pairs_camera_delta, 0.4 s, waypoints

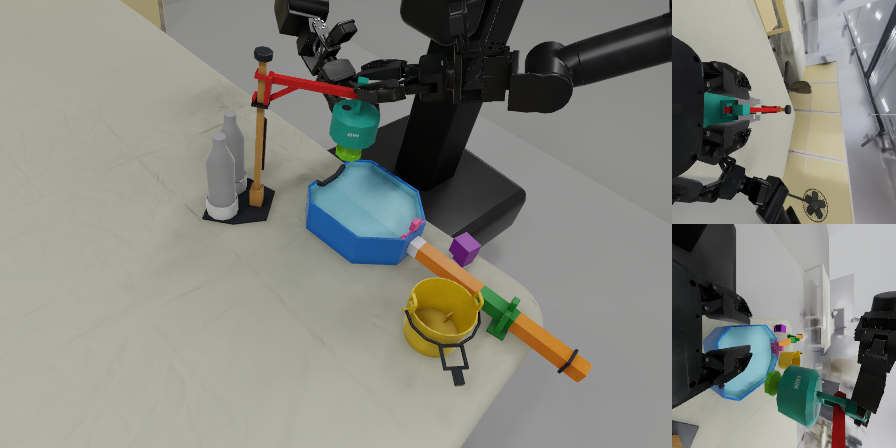R 70 -237 1163, 53 84 -9, -75 41 -52, 41. L 46 -270 940, -98 1 20, 13 -71 69, 41. Camera 865, 13 -68 -72

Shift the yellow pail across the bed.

R: position x=+0 y=+0 z=+0 grip=-1 | L: position x=+80 y=-7 z=-23 rotation rx=+0.0 ry=+0.0 rz=-0.2 grip=+1
